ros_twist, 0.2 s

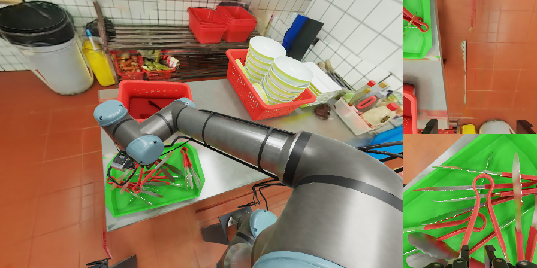R 352 34 127, -12 -15 -98, 59 79 -19, 21. L 373 362 435, 47 0 -88, -1 100 -1, 87. Camera 82 0 776, 47 -31 -83, -32 -93 17

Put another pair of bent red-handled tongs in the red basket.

right_twist: {linear: {x: 0.004, y: -0.039, z: -0.037}, angular: {x: -0.05, y: 0.04, z: -0.45}}
right_gripper: {position: 0.027}
left_twist: {linear: {x: 0.000, y: 0.000, z: 0.000}, angular: {x: 0.00, y: 0.00, z: 0.00}}
left_gripper: {position: 0.087}
